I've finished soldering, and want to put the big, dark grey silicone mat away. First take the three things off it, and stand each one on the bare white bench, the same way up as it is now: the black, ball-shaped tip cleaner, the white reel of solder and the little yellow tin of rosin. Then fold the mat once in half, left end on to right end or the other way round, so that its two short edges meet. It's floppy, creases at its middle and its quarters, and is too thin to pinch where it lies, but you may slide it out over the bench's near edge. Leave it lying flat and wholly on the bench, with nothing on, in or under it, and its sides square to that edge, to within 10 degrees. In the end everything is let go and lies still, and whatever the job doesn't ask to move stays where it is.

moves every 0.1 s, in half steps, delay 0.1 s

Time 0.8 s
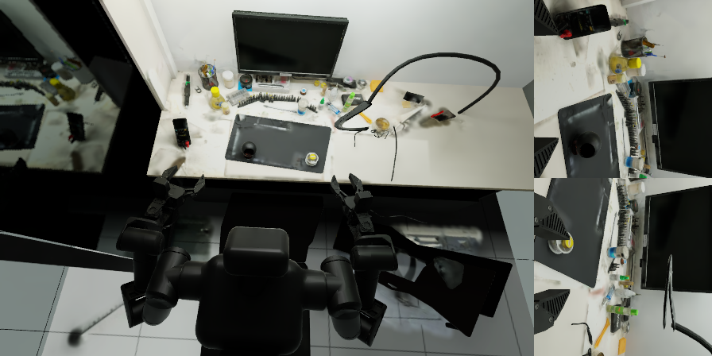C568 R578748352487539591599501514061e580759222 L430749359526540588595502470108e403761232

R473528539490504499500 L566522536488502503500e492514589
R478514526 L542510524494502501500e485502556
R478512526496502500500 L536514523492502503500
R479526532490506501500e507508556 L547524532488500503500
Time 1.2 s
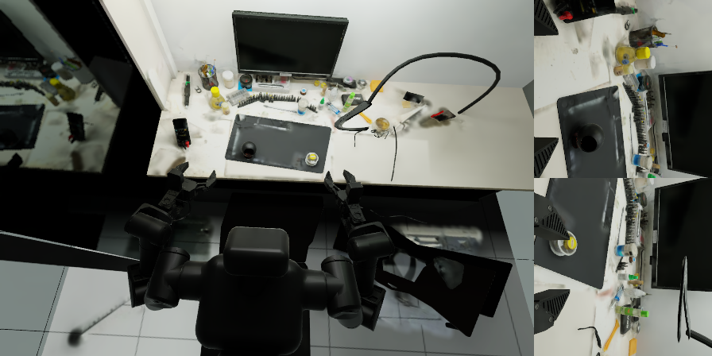C568 R574753358491544589600501510061e583761232 L439754364525547585596502470108e403764245

R470528539490506501500e506508566 L564520538490504501500
R482516526494504499500 L542510524494504501500e507500552
R478516526494502501500 L540514522492502501500e509498551
R479524534492506501500e495504555 L543524534488498503500
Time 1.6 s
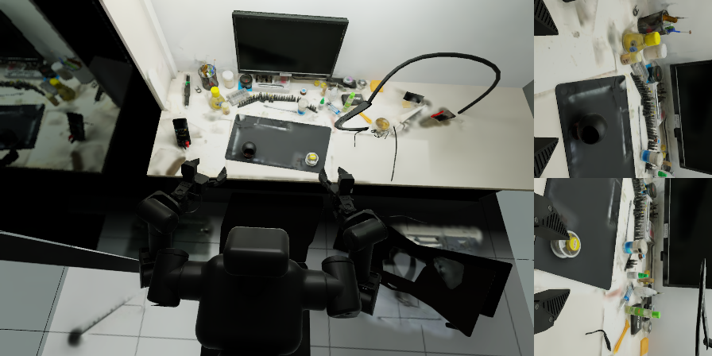C568 R570759364496550586600501505061e583762243 L449759371524554581595502470108e409766261

R472528539490506501500e496502561 L562526536488502503500
R478516526492502501500 L542512524494502501500
R478516526494502501500 L540516522492500501500
R479522534492506501500e492498547 L549526530488500503500e513486555
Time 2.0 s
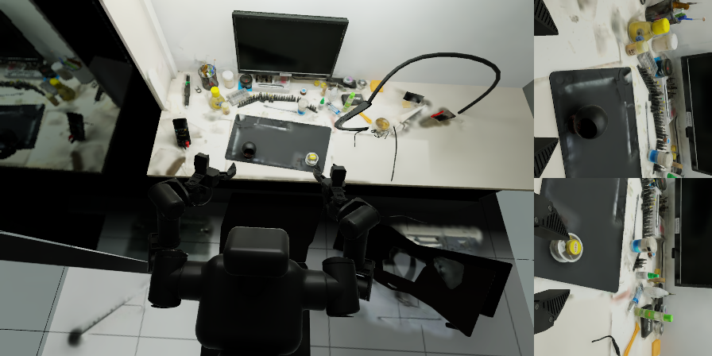C568 R567763370499555583600501500061e581763253 L458763376523559577596501471108e414765272

R469530537488506501500e491496553 L560530537486502503500e520484562
R482516526494502499500 L536518525492502503500
R478516526494502501500 L540516522492502501500
R483522530492506501500 L543520528490500503500
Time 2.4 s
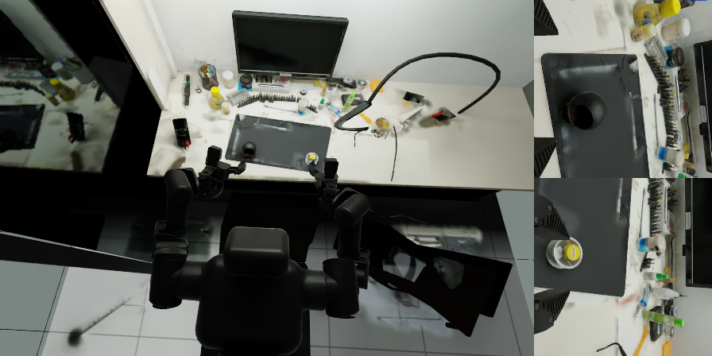C568 R563768375502560580600501497061e579763260 L466767382522565573595501470108e417763281

R475520530492504501500e502490538 L551520525490502501500e516482543
R482516524494504499500e519486528 L538516521492500501500e499480534
R491512515 L519514514494500503500
R491508511498500500500 L517510512496500502500
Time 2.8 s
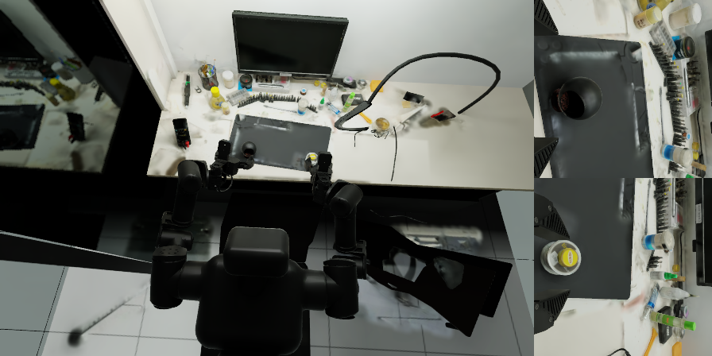C568 R559772381505564576600500494061e578761266 L475771386522570568595500470108e420760288

R495506513496502500500 L517508512496500502500
R493506513e526486516 L521508510e480482520
R491504509e537482509 L515506509496500500500e466478519
R501508506 L507510507
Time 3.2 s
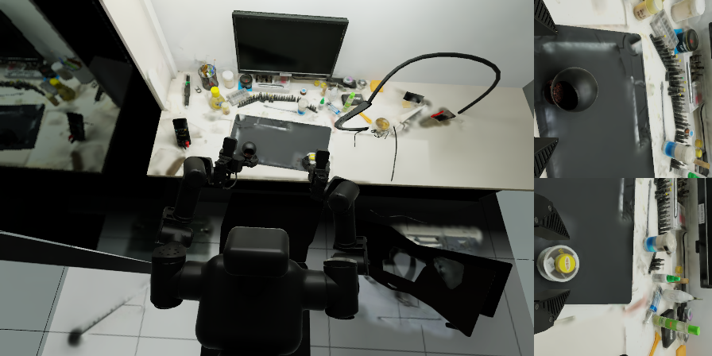C568 R558774383505566575600501492061e580760269 L478772389521572567595500470108e420758291

R497506506498500498500 L511508507
R495504507 L511506505498500502500
R493504507498502500500e509492511 L513504505e478478518
R496502504e513492509 L511504505498502500500e465476517
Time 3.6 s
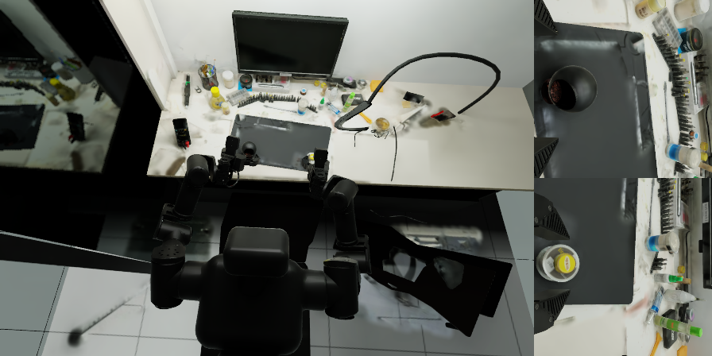C568 R557775383506567574600500492061e582759270 L481773390521572566595499470108e418756294

L496506504
hold
hold
hold
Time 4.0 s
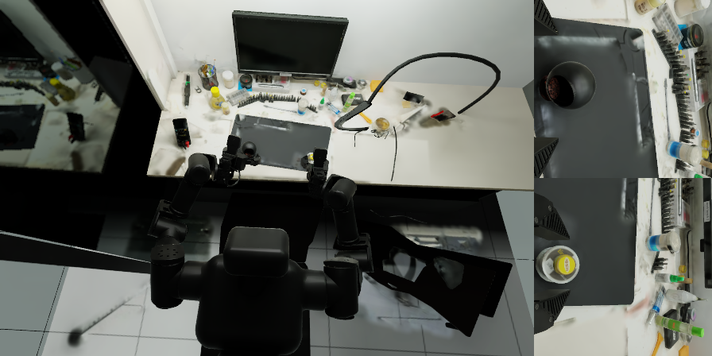C568 R557775384506567574600500491061e583758270 L481774390521573565595500470108e415753296

hold
R499512510 L504522520
R498522520 L510544539
R498524518 L512552541
R500518516 L511544535
R501510510 L506526520
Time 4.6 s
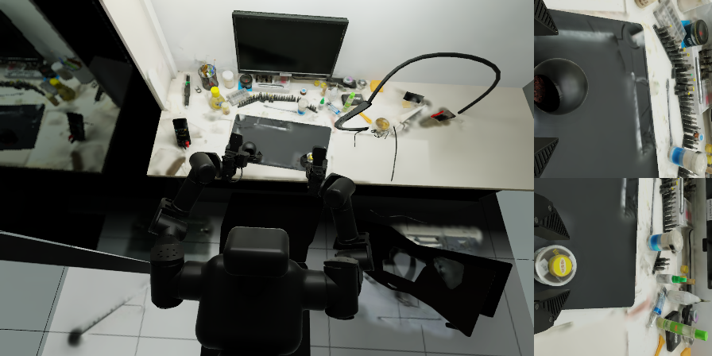C568 R557779388507567574600500491061e583758271 L482783399521573565595500470108e416752297

R501510510 L507520515
R501512514 L508522521
R501510510 L507516513
R500502504500500500460 L504506502500500500460
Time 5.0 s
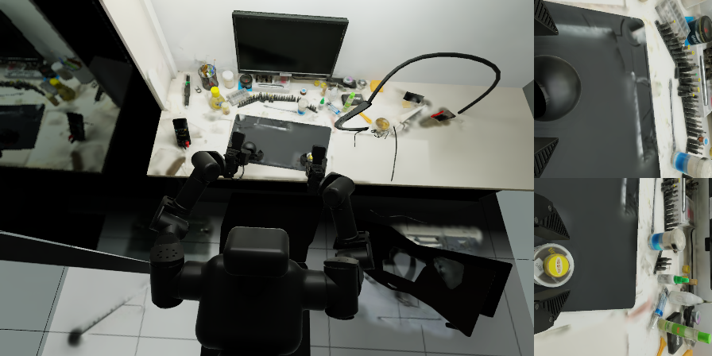C568 R557781389507567574600500491061e583757272 L483786402520573565595500470108e416751299

R498498502500500500460 L504500500500500500460
R498500500500500500464 L504500500500500500460
R498500500500500500482 L504500498500500500470
R500502500500500500486 L502500498500500500486
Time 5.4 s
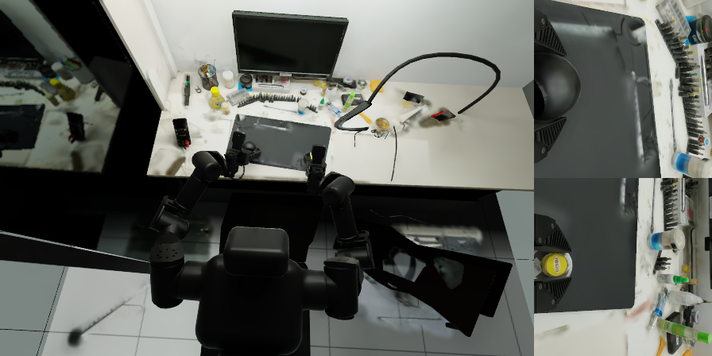C568 R557781390507567574600500491030e583757272 L483787402520573565595500470071e417751299

R500502500500500500486 L502500500500500500487
R500502498500500500486 L502500500500500498487
R500502498 L502500500500500498487
R500492498 L500492500
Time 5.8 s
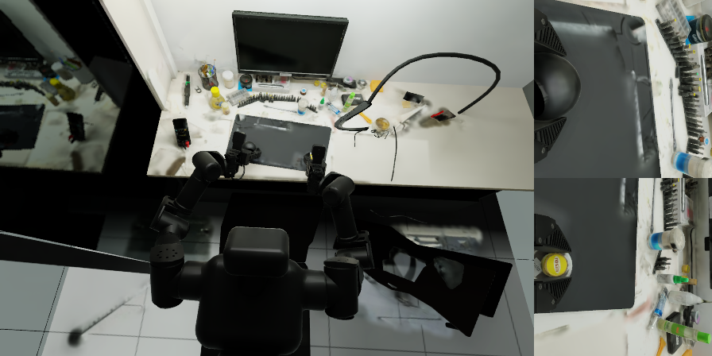C568 R557781390507567574600500491030e583757273 L484787402521573565595500470071e417751299

R500482500 L500482500
R500466502 L492466501
R500454504 L484454501
R501466506 L486468503
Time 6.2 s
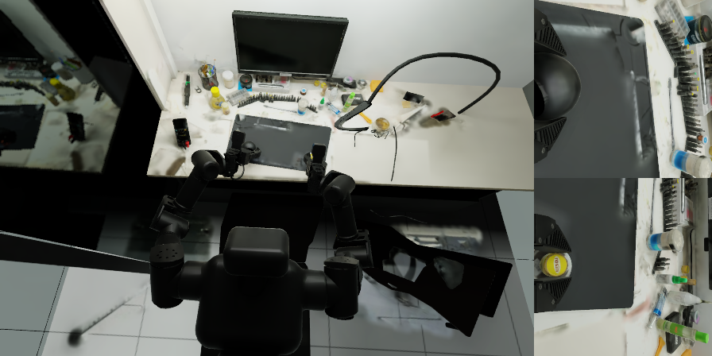C568 R557776389507567574600499491030e582757274 L483782401521573565595499470071e417751299

R501484506 L492486505
R500494502 L498496502
R500496500 L498496502
R502496500 L498496502
R502496502
hold
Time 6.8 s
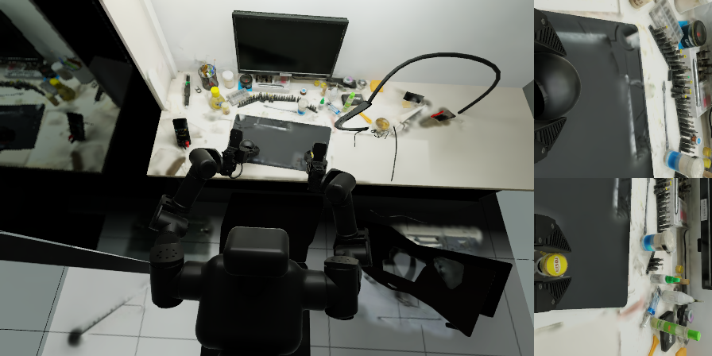C568 R557775390507567574600500491030e582757275 L482780401521573565595500470071e416750299

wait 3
R510502495 L469500495500494500490
R519504492500502500490 L441500489500490500490
R519506490 L445504489498490502490
R519508490498502502490 L449504489498490500490
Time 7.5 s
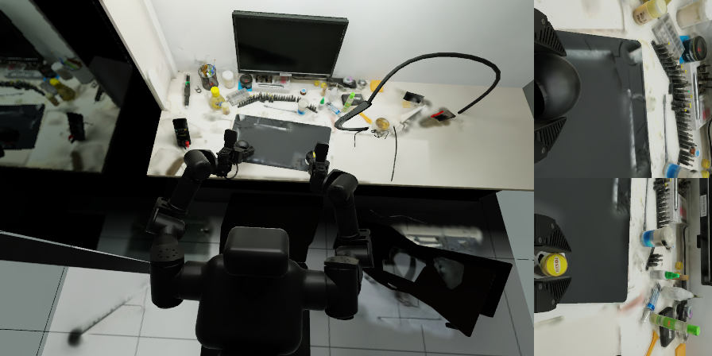C568 R560775389508567574600499490030e584757273 L473780400516573566597500476071e412751296

R525508488500504502490 L440502486500490498490
R531510487500506500490 L424504487500486500490
R519510490 L455502492500492500490
R519508490 L457502490500492500490
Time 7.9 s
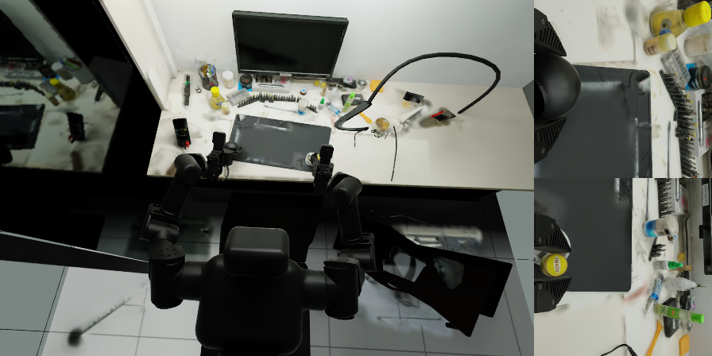C568 R565776387509567574599500488030e585757271 L462780398512573567598500482071e407752292

R527508487500504500490 L443502487500488500490
R535510485500506500490 L426504487500486500490
R521508490 L455502490500492500490
R523508490500504500490 L453502490500492500490
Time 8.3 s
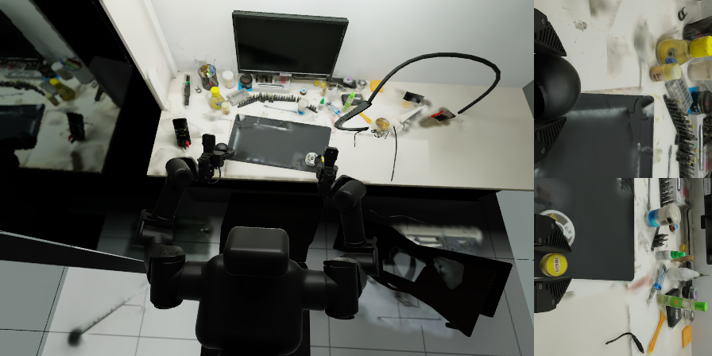C568 R570777385511567573599500485030e588757267 L450780396506573568599501490071e402753286

R527508487 L443502487500488498490
R533510485500504500490 L426502487500486500490
R523506490 L457502490500492500490
R521508490500504500490 L455502490500492500490
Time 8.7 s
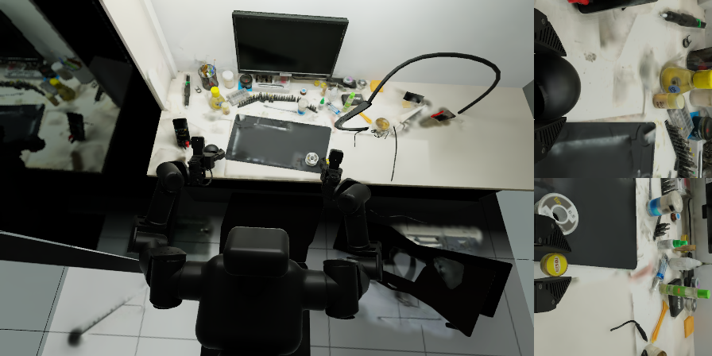C568 R576779383513567573599500483030e590757264 L438780394502573568600500497071e397753281

R527510487500504500490 L443502487500488500490
R533512485498506500490 L424502487500486500490
R521508490 L455504490498492498490
R517512492 L453504490498490500490
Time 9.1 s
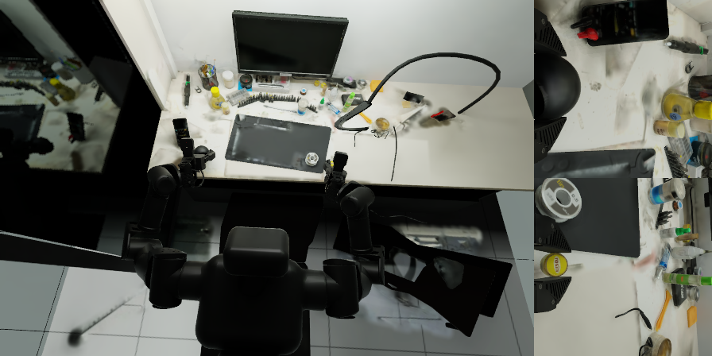C568 R580780381515567573598500480030e591756261 L428779392497573568600500504071e394752277

R519518490500504500490 L443504487500488500490
R523520488 L432502486500488500490
R513516491 L453502490500492500490
R512512495500502500490 L467512493500492500490
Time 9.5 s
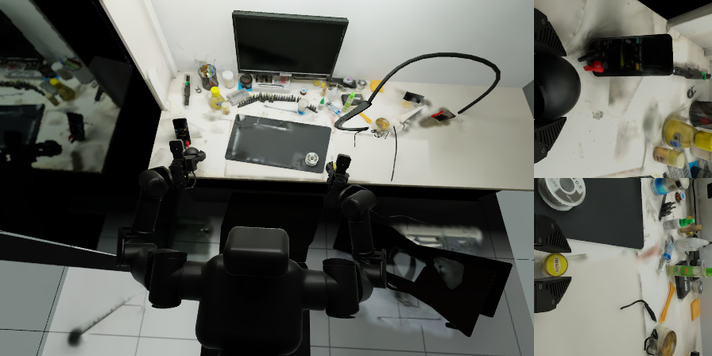C568 R584783379516567572598500478030e593756258 L416779389492573568599500512071e390752272

R508512495 L473522492500492500490
R506514495 L475524492500494500490
R506512495500502500490 L481518494500496498490
R506510495 L484514496498496500490
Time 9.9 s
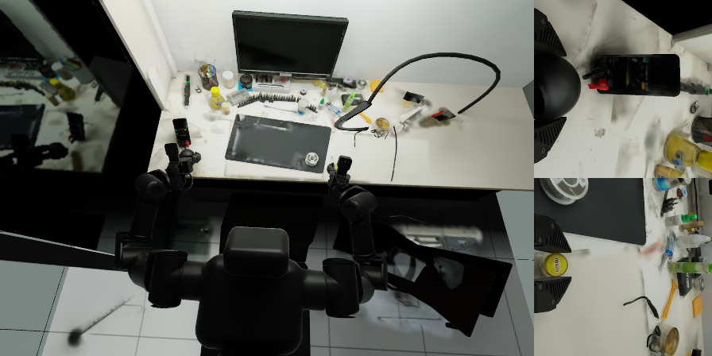C568 R586784379517567573597500477030e593756256 L411783388489573568599500516071e389752269

R502510496 L486512497
R500512498 L492514499
R500514498 L496516498
R500518498 L500518498
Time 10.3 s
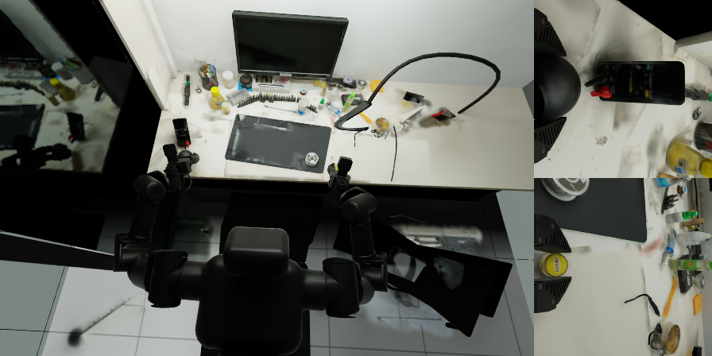C568 R586786378517566573597500477030e593756255 L409785388488573567599500517071e389752268

R500518498 L500516498
R500516498 L502514498
R500510498498502500521 L502510498500498498523
R500506498498502500521 L502508498500498498523
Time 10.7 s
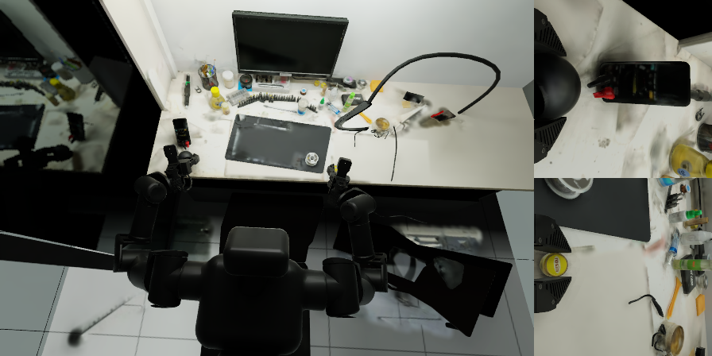C568 R586788378518567572597500476031e593757255 L409787388488573567598500517072e389752268

R496504498500500500517 L500506498500500500519
R498504498500500500507 L500504498500500500508
R498504498 L500504498
L500504498
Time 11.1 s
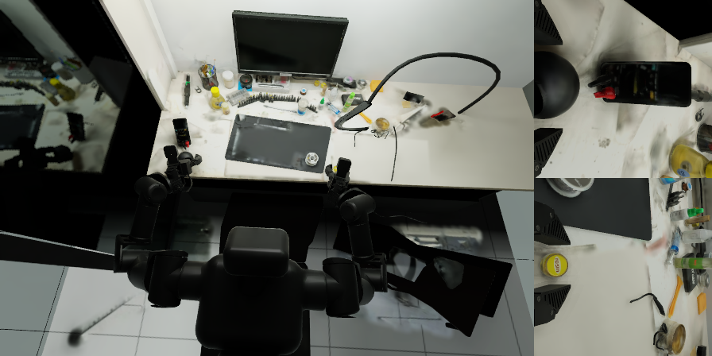C568 R586788378518567572597500476049e593757255 L409787388488573568598500518093e389753267

L502504498
hold
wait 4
R497474484 L501490494
R493450471 L503478488
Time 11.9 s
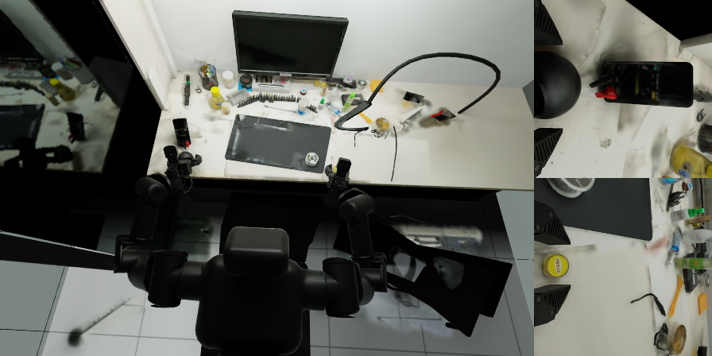C568 R585787377518568572597500476049e592757255 L409787387488573567598500518093e389753267

R476442480500496500500 L502464484
R457448490498490500500 L502458480
R443468515498488500539 L500458480
R443490533498488500539 L500460480
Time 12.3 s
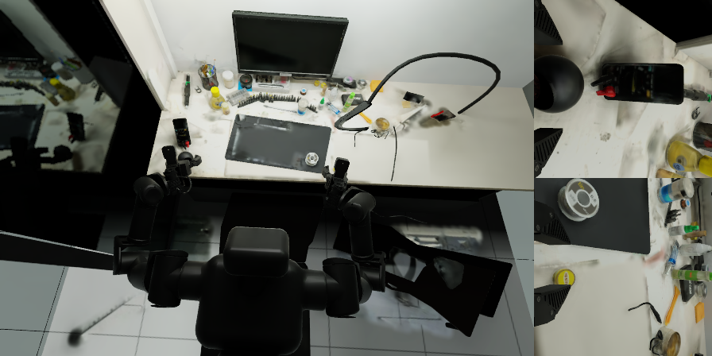C568 R578778374514569571598500481059e591757258 L411779383488573567598499518093e389752266

R445504533496488500529 L499466484
R451504531496488500512 L499472488
R454504528496490500500 L499476488
R460502526496492500500 L499478490
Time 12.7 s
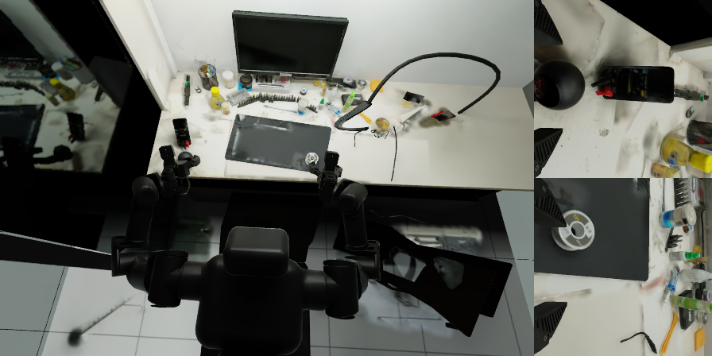C568 R567780380507571570599500489088e588757266 L411774380488573567598499518093e388752266

R468502521498492500500 L499482492
R479500516e510488517 L499488494
R485500511500496498500e511488515 L498490496
R489500511 L498490496
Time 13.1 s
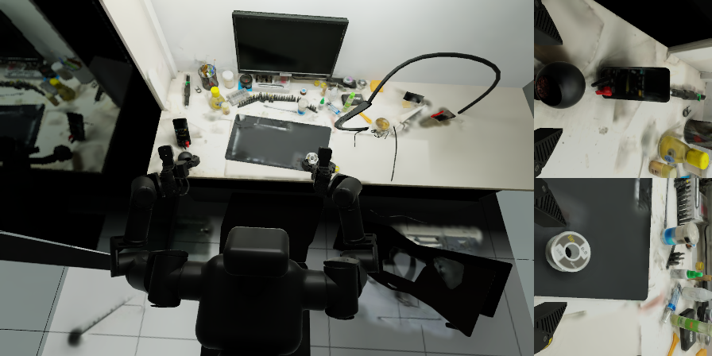C568 R561781383504572569600500494088e587756271 L411771379488573567598499518093e387751266

R489500509498498500500 L498490496
R489500509 L500490496
R491498509500498500500 L500492498
R491498509500496498500e507492511 L498492498
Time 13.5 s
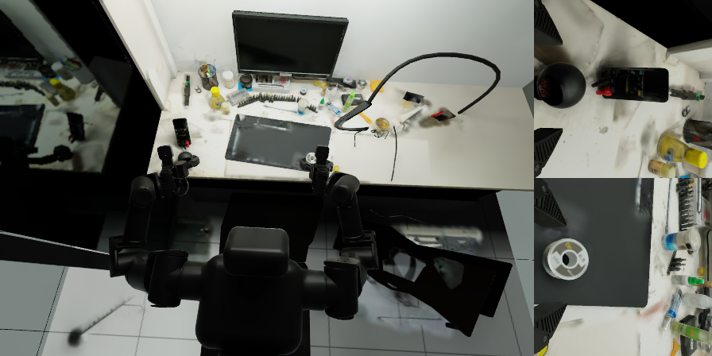C568 R558781385503573568600501495088e587755273 L411770378488573567598499518093e386751266

R491500509e507490513 L498492498e486486499
R495498507 L498492498e484486498
R498498504
R502496504
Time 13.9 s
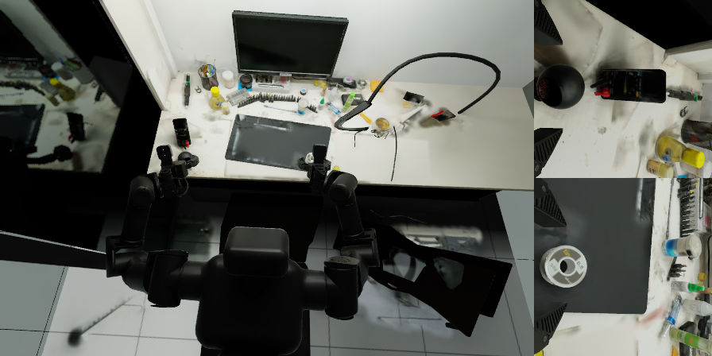C568 R557782385502573568600500497088e587754274 L411769378488573567598500518093e385749265

R502496502
R502498502
R502498502
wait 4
R501516516
R503532530
R500524518
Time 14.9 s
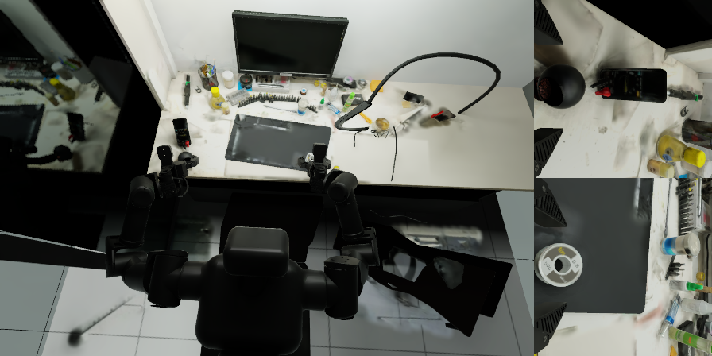C568 R557783388503573569600500496088e587754275 L411768378488573567598500518093e385749265

R500520516
R500522522
R499518512
R498506502498498500460
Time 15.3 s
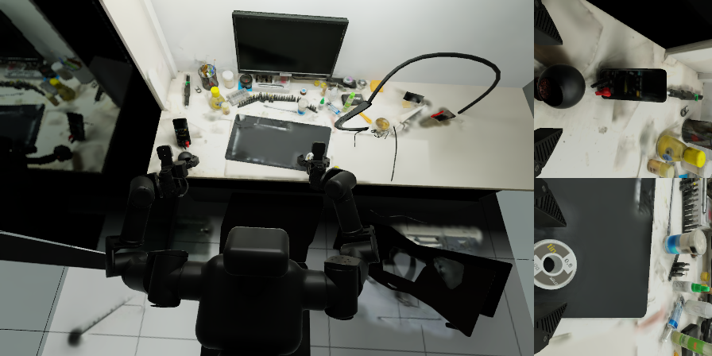C568 R558788392503573568600500496088e587753277 L411768378488573567598500518093e385749265

R498500500500498500460
R500500500500500500461
R498500500500500500479
R498502498500500502487
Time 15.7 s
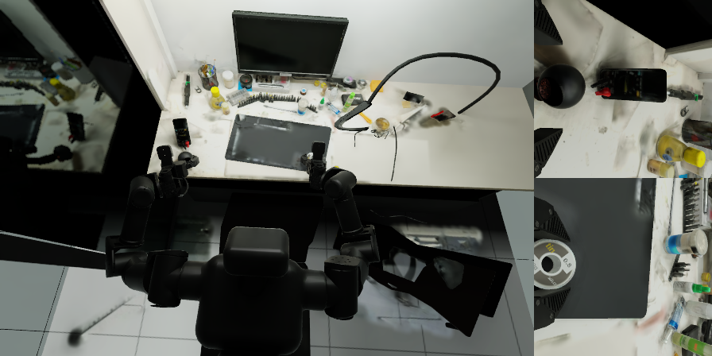C568 R558788392503573568600499497055e587753277 L411768377488573567598500518093e385749265

R498502498500500502487
R498500498500500500487
R498492498
R498484500
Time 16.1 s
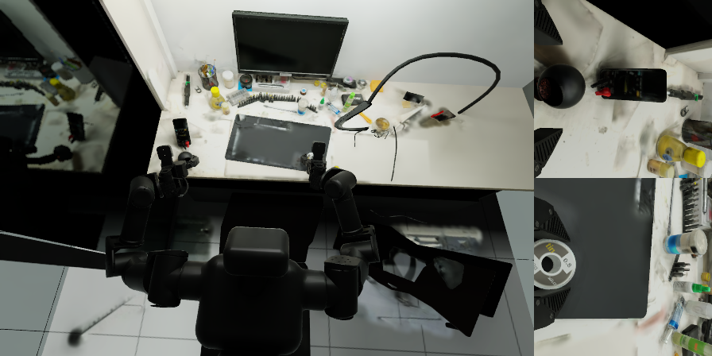C568 R557788392503573568600500497055e587753277 L411768378488573567598500518093e385749265

R504466496
R507454489
R506468495
R502486502
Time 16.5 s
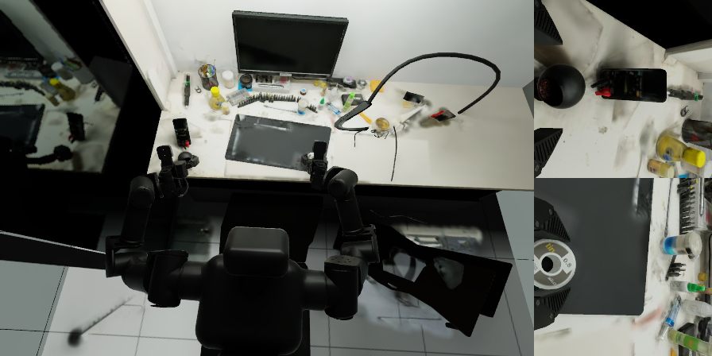C568 R558783390502573568600500497055e587753278 L411768378488573567598500518093e385749265

R500494502
R500494502
R500494502
R502496502
R502496502
hold
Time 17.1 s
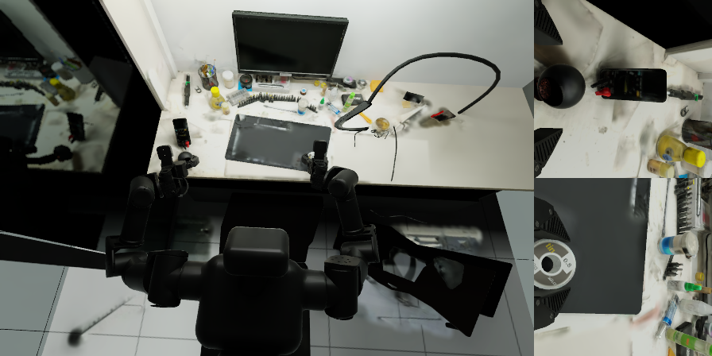C568 R558782390502573568600500497055e587753278 L411768377488573567598500518093e385749265

hold
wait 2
R530500501500502500490
R560500500500506500490
R550502499498506500490
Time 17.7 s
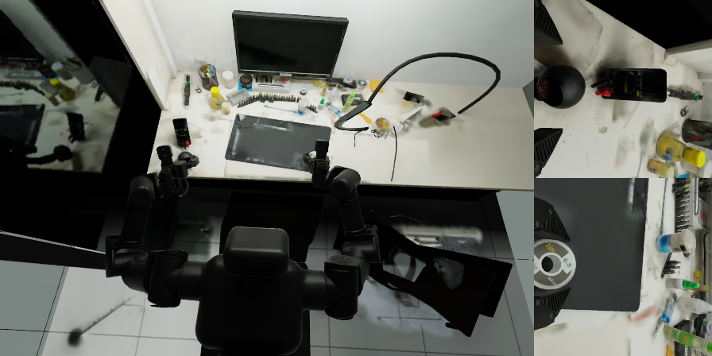C568 R564781391504572569600500495055e589752277 L411768377488573567598500518093e385749265

R546506496498506500490
R560506496498506500490
R572504497500508500490
R572504493500508500490
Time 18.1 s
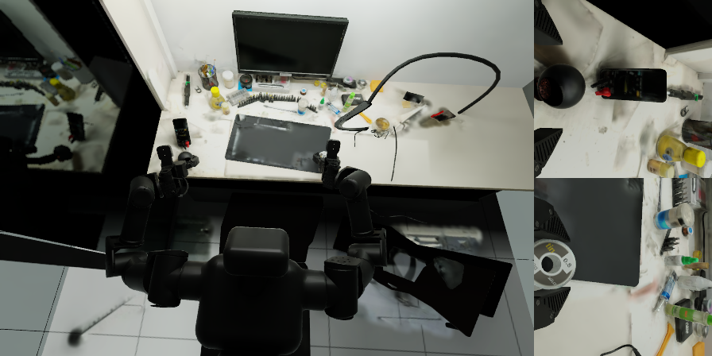C568 R574781391506573569600500491055e594750274 L411768377488573567598500518093e385749265

R573508487498508498490
R569506487498508498490
R567506482498508500490
R568506476498508502490
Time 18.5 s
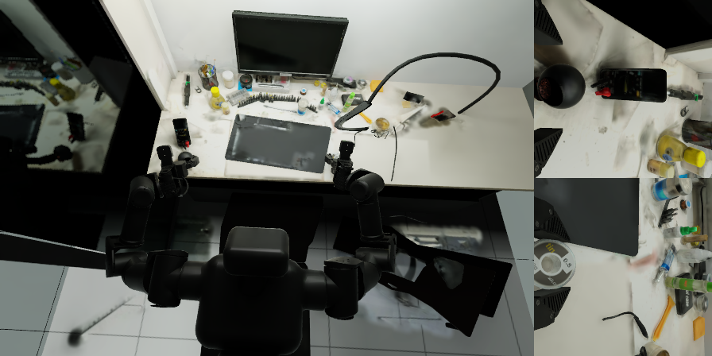C568 R586781389509573568599500487055e599748271 L411768377488573567598500518093e385749265

R566506476500508500490
R564504474500508500490
R561506470498508500490
R556504475498506500490
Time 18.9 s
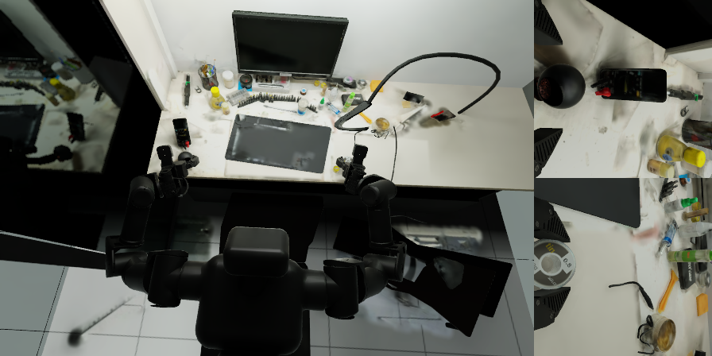C568 R601781383513573567598500481055e604746264 L411768377488573567598500518093e385749265

R537504483
R525516486500504498490e496508482
R517526488500506498490e491514485
R507528489
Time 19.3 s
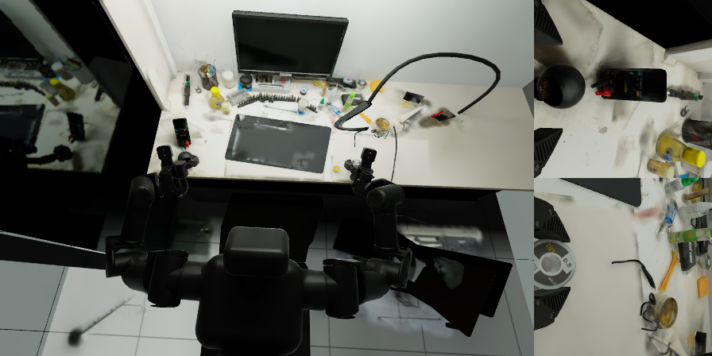C568 R607783381516573567598499478055e606745260 L411768377488573567598500518093e385749265

R509522493500502502490
R511520493
R509520493
R506518495
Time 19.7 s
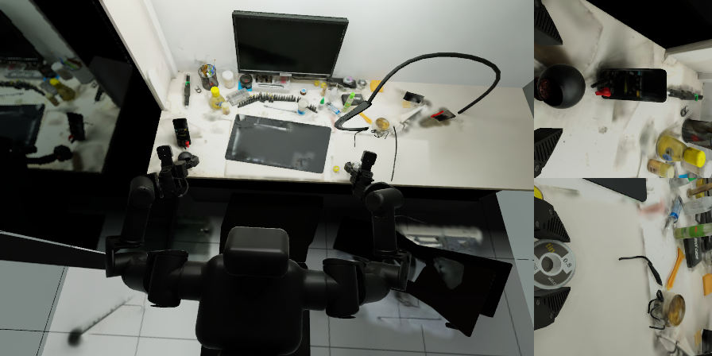C568 R608786380515573567597500477055e606746258 L411768377488573567598500518093e385749265

R502518498
R500518498
R500516496
R500512496498502500523
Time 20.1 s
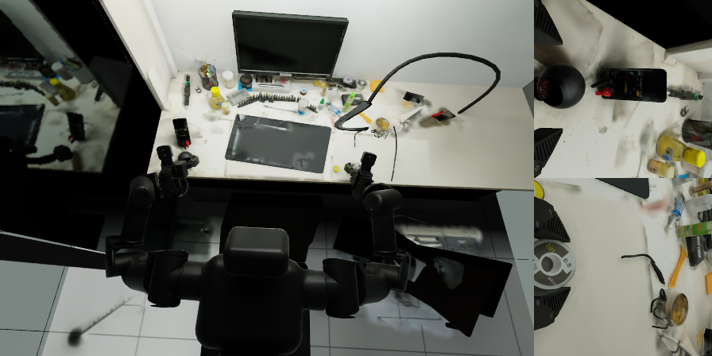C568 R609788380516573567597500477055e605747258 L411768377488573567598500518093e385749265

R500510496498502500523
R500506498498500500519
R500506498498500500508
R500506498
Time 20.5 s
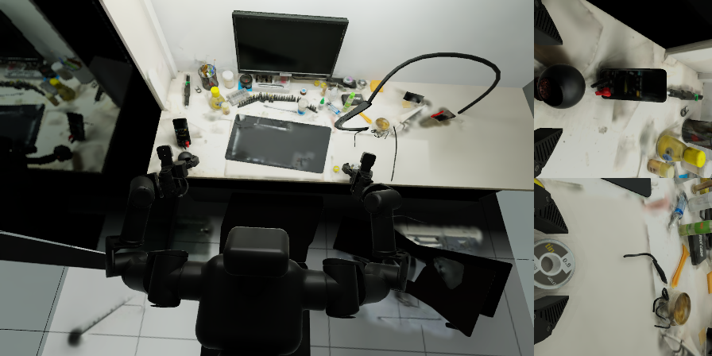C568 R609788380516573567597500476076e605747258 L411768377488573567598500518093e385749265

R500506498
R500504498
hold
hold
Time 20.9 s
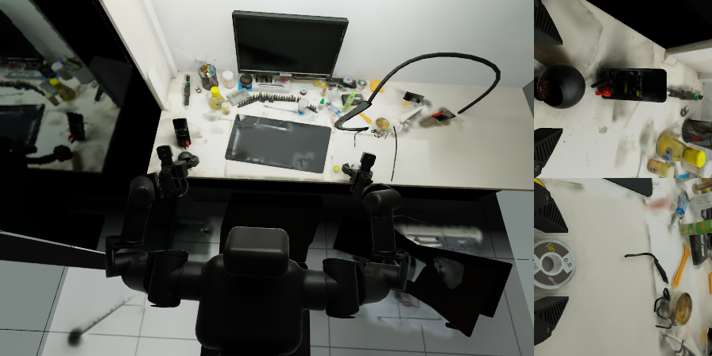C568 R609789380516573566597500476076e605747258 L411768377488573567598500518093e385749265

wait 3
R497470484
R493438467
R487434495510488499500
R482452524518476500500
R482480540520472498460
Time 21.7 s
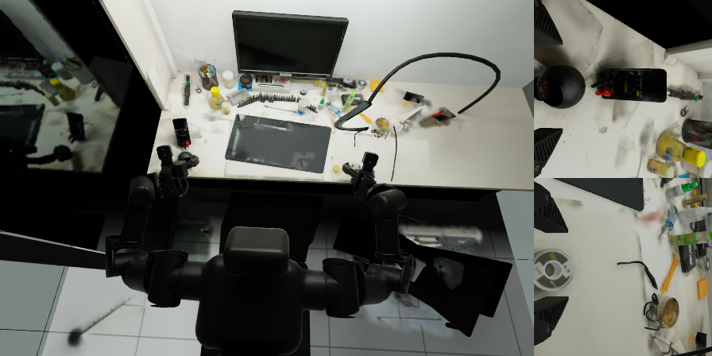C568 R605778379509569572599502485076e608745256 L411768377488573567598500518093e385749265

R485498550520472498460
R479512552518470498460
R481512556518470498460
R479514558516472499462
